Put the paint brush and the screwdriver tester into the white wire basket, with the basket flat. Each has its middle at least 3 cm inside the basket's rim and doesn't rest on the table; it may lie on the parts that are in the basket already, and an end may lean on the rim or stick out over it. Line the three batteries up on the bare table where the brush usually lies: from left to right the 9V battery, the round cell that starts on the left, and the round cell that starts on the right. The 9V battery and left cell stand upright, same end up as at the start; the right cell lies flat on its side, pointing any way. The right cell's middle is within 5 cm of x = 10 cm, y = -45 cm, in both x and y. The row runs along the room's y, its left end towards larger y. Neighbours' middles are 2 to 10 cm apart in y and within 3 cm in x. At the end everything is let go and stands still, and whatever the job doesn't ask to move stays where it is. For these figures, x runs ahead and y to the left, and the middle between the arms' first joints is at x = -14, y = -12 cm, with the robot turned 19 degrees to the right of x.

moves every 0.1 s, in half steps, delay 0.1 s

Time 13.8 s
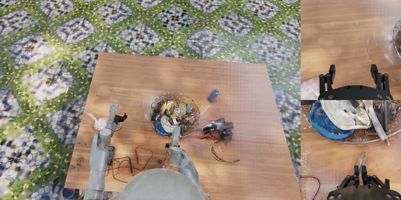C561 R542810345504586552599502490000e570750239 L457788383517557581598500479069e437752251

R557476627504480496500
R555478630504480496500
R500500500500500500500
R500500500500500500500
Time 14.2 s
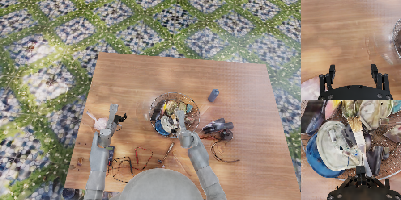C561 R551804364502583555600498498000e579745255 L457788383517557581598500479069e437752251

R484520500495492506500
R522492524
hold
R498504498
